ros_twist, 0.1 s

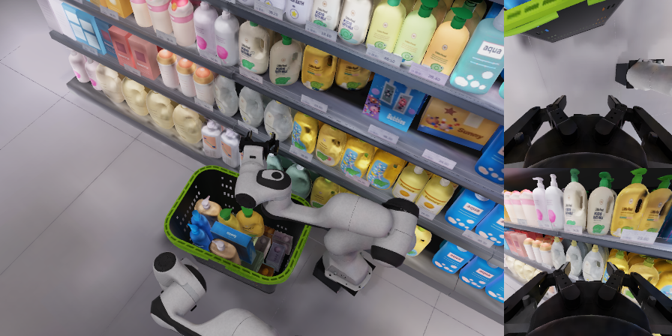R 437 -274 748, 50 -84 -20, -85 -52 7, 74. L 322 304 444, -5 2 -100, -100 3 5, 85. Camera -166 485 1991, 36 -42 -83, -76 -65 0

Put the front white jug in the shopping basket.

right_twist: {linear: {x: 0.071, y: -0.112, z: 0.201}, angular: {x: -0.05, y: -0.09, z: -0.39}}
right_gripper: {position: 0.074}
left_twist: {linear: {x: 0.000, y: 0.000, z: 0.000}, angular: {x: 0.00, y: 0.00, z: 0.00}}
left_gripper: {position: 0.085}
